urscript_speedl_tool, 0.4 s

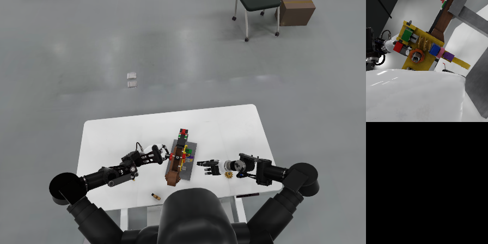R 58 1039 350, -97 -3 25, 9 88 47, 43, tips -59 128 186, -68 187 196, -55 135 143, -77 133 138, -98 136 136. L -102 1014 381, 63 76 -17, 21 5 98, 19, tips 24 137 190, 30 175 202, 30 137 150, 52 135 148, 72 138 148. Camera 1229, -2 87 50, 100 2 0

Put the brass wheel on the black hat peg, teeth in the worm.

speedl(in_tool([-0.017, 0.089, -0.128, 0.13, -0.57, -1.08]), a=5) # right
rq_move(131) # right
set_thumb([0.000, 0.000, 0.000]) # right
set_index([0.000, 0.000, 0.000]) # right
set_middle([0.000, 0.000, 0.000]) # right
set_ring([0.000, 0.000, 0.000]) # right
set_little([0.000, 0.000, 0.000]) # right
speedl(in_tool([0.000, 0.000, 0.000, 0.00, 0.00, 0.00]), a=5) # left
rq_move(255) # left
set_thumb([0.000, 0.000, 0.000]) # left
set_index([0.000, 0.000, 0.000]) # left
set_middle([0.000, 0.000, 0.000]) # left
set_ring([0.000, 0.000, 0.000]) # left
set_little([0.000, 0.000, 0.000]) # left
